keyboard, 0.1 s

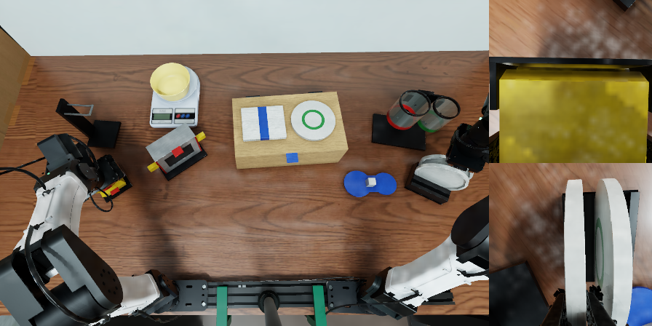R 500 676 252, 17 98 -2, -47 6 -88, 8. L -404 727 230, -24 92 31, 81 1 59, 72. Camera 799, -3 94 35, 100 3 0

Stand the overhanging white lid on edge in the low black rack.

R> x2 L> f1 s1 z17
